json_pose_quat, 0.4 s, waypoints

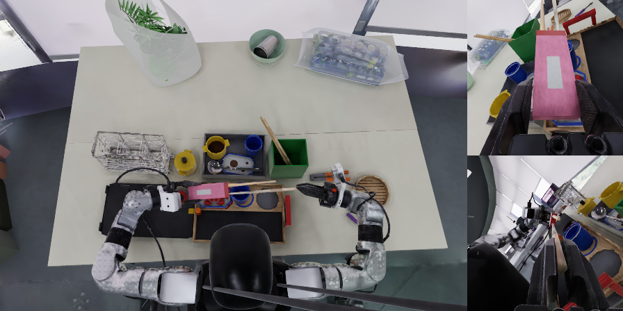R 244 -173 169, 26 97 4, 62 -13 -77, 6. L 252 109 135, 23 -93 -27, -88 -8 -47, 40. Camera -26 20 1103, 37 -1 -93, -3 -100 0
{"right": {"position": [0.244, -0.173, 0.169], "rotation": [0.641, -0.678, -0.148, -0.329], "gripper": 0.006}, "left": {"position": [0.252, 0.109, 0.135], "rotation": [0.241, 0.485, -0.634, 0.552], "gripper": 0.040}}

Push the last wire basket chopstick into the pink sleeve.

{"right": {"position": [0.245, -0.161, 0.165], "rotation": [0.643, -0.675, -0.148, -0.329], "gripper": 0.000}, "left": {"position": [0.251, 0.108, 0.135], "rotation": [0.241, 0.486, -0.635, 0.550], "gripper": 0.000}}
